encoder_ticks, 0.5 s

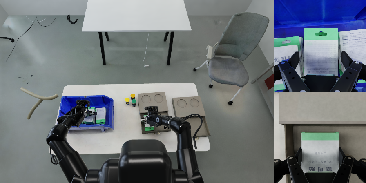R joints 85 0 -38 58 -18 14 -29, 439 -105 26, 30 3 -95, 7 -100 -1, 72. L joints -77 37 28 -54 50 -30 7, 475 370 82, 37 -1 -93, -4 -100 -1, 88. Camera 1 8 1275, 49 -2 -87, -1 -100 1
3019,2051,1619,2713,1846,2213,1720,72,1178,2473,2369,1428,2614,1706,2125,88

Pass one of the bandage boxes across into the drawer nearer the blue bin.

2995,2066,1613,2680,1836,2221,1734,86,1196,2458,2369,1449,2616,1716,2116,79
